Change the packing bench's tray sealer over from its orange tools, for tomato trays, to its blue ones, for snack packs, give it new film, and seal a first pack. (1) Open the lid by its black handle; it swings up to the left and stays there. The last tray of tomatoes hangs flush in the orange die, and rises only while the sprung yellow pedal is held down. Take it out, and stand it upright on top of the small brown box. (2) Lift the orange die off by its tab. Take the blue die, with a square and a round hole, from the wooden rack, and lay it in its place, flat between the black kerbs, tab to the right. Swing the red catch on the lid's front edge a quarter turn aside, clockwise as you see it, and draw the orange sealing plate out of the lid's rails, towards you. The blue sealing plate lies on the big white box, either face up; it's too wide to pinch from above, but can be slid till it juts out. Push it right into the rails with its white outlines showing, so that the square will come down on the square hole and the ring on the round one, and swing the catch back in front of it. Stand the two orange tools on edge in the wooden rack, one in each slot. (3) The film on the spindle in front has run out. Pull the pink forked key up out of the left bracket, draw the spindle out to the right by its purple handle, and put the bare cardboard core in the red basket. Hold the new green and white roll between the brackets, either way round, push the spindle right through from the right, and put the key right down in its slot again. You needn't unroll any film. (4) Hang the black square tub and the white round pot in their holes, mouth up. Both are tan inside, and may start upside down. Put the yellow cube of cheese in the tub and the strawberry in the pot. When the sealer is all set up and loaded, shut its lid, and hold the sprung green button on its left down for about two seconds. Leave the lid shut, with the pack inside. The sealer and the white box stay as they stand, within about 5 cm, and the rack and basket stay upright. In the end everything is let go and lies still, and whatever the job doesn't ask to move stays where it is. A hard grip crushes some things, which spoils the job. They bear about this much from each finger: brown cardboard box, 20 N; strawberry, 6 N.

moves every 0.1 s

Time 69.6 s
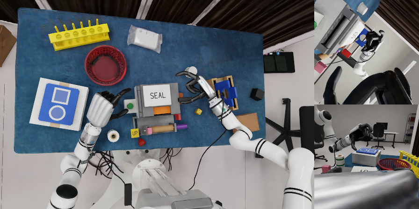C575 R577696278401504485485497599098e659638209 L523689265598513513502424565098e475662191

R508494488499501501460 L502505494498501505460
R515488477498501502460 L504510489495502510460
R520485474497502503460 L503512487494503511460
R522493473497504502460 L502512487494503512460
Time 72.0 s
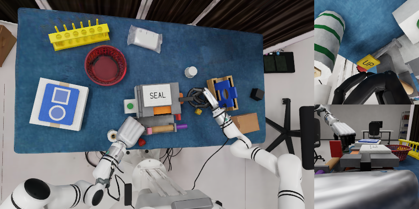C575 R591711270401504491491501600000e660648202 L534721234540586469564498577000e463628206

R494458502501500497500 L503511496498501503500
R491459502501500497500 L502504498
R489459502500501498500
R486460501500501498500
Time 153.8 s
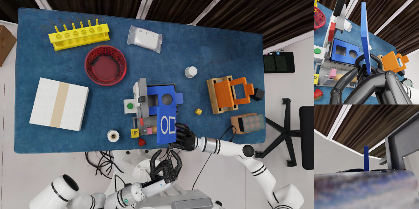C575 R564679244457448573422562498008e663664174 L553666222536547581580441498032e475655201

L504498505496497495500
L503499503497498497500
hold
hold
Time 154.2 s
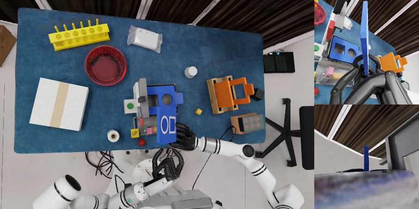C575 R564679244457448573422562498008e663663174 L554666223536548580578438502032e476656200

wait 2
L503504508501500498500
L505508514501501497500
L505508515
L504505511501500498500
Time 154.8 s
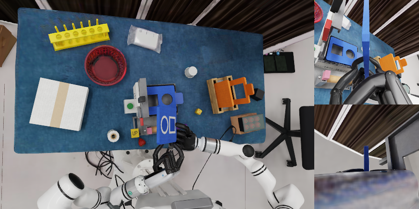C575 R564679244457448573422562498008e663663174 L555668228538547580576435501032e478657201

L504504509
L504504507
L504503506
L503503505
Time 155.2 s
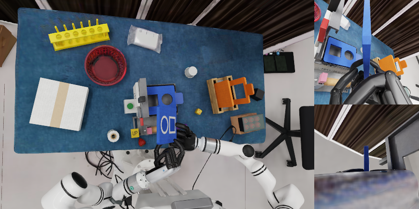C575 R564679244457448573422562498008e663663174 L557670231538546580576435501032e480658201

L503503505e498500498
L503503505e498500498
L502503505
L501502503500500500465
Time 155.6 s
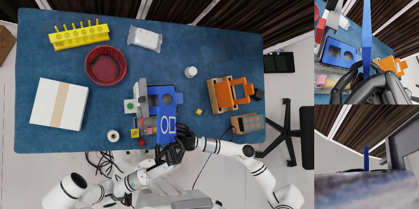C575 R564679244457448573422562498008e663663174 L558671233539546580576434501032e480658201

L501501501500500501465
L501500500500501500489
hold
hold
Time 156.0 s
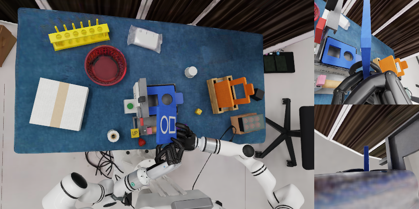C575 R564679244457448573422562498008e663663174 L558671233539546580575434501008e480658201

hold
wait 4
R500500500500500500529
R500500500500500500529
R500500500500500500519
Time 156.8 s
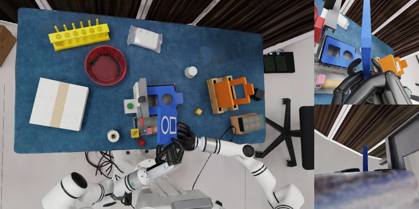C575 R564679244457448573422562498026e663663174 L558671233539546579576435500008e480658201

R500500500500500500506
hold
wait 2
R507508489
R513516478
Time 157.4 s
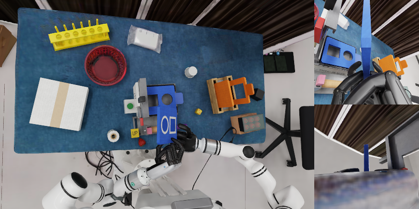C575 R566681241456447573422562498027e663663172 L558671233539546580576435501008e480658201

R514519477
R515518492502496494513 L501507489501497508496
R517518504505491488513 L502514477503495515496
R516514512509491485509 L499520473502497517496
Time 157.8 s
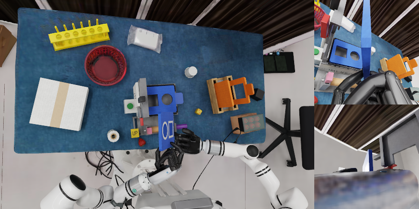C575 R571688238445449566429570496036e665662172 L558675228528548583584446503008e479659199

R508506508506496491505 L497512485501499509496
R503501503502499497500 L498504496
hold
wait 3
R499498502506499495500 L493505495501499506496
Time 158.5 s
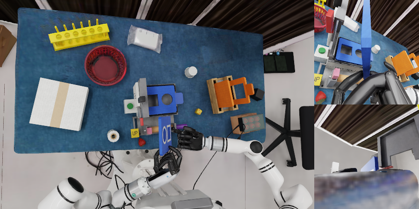C575 R573689240440449562434575497036e667659176 L557677225524549584587451503008e477659197

R496496504513498490500 L485511491503497511496
R495493505516497487500 L481518487503498514496
R494493504516497487500 L480521485503499515496
R495493504515497488500 L482527489502499516496
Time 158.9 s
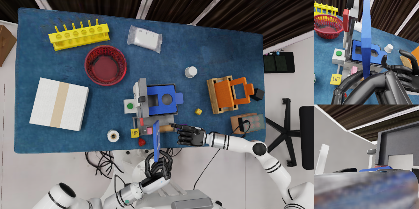C575 R571687242430449549447584512036e671653179 L550684220512548587595469504008e472658194

R495494503514497489500 L484532494500498515496
R496496502510498493500 L489524497500498510496
R496496502510498493500 L491525500499498510496
R496496503511498492500 L491531503497497511496
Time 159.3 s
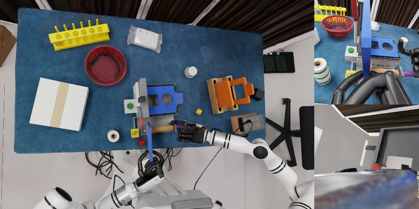C575 R570686243423451541456587522037e673649183 L545693220503549587598483506008e470658191

R496494503511497492500e503490509 L492531503497497511496
R494494503512497491500 L496516501499498505496
R492492505516497490500 L500504499
R490490506518497489500
